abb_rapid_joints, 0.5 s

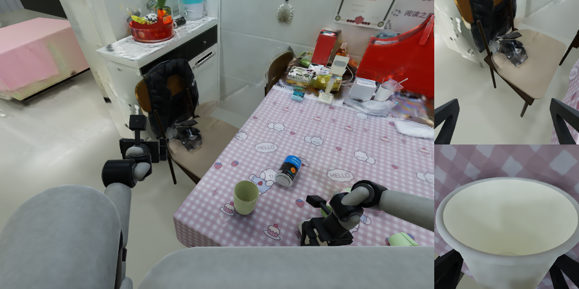R joints -12 62 -46 -103 83 55 15, 296 -234 29, -13 25 -96, 14 -95 -27, 81. L joints 18 18 11 -128 13 47 -4, 557 280 194, 87 1 -50, 0 -100 -1, 89. Torso joints 720. Base. Camera 62 58 698, 70 0 -72, 0 -100 0
T_ROB_R: MoveAbsJ [-12.1,62.3,-45.7,-102.6,82.7,55.1,14.9], vmax, fine, tool0;
T_ROB_R: g_MoveTo 80.9;
T_ROB_L: MoveAbsJ [18.4,17.9,10.9,-128.2,13.0,46.7,-4.5], vmax, fine, tool0;
T_ROB_L: g_MoveTo 89.4;
Set_torso [720.0];
Set_base [0.0,0.0,0.0];

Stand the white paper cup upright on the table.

T_ROB_R: MoveAbsJ [-12.5,62.1,-45.4,-102.4,82.7,54.4,14.9], vmax, fine, tool0;
T_ROB_R: g_MoveTo 69.5;
T_ROB_L: g_MoveTo 89.2;
